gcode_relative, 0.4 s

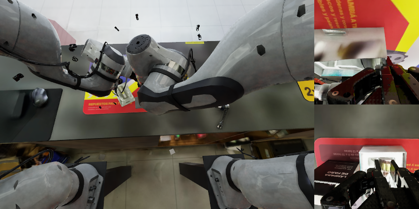R 343 -22 106, -1 -15 -99, 0 99 -15, 21. L 467 5 64, 0 -68 -73, 100 1 0, 2. Camera 77 5 711, 36 -4 -93, -5 -100 2

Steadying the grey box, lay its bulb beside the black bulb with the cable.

T1 G91 G1 X-63.3 Y-43.1 Z2.9 A1.6 B2.9 C0.5 S0.3
T2 G91 G1 X-0.3 Y-3.0 Z0.0 A-0.1 B0.0 C1.5 S0.0
